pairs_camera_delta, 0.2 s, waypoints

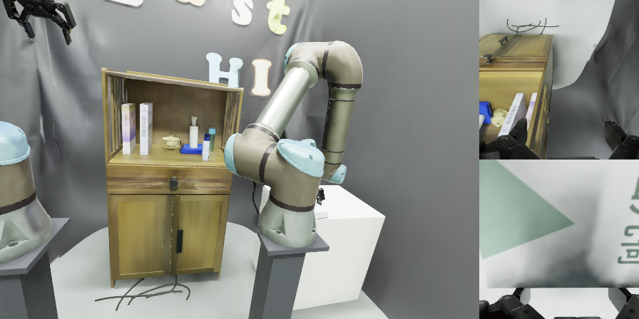R 366 210 1101, 21 90 39, -37 -30 88, 88. L -557 -353 652, -20 69 70, -97 -4 -24, 88. Camera 344, 12 -95 -28

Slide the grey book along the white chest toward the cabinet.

R: position x=-13 y=-1 z=-6 rotation rx=+0.1 ry=-0.2 rz=+0.0
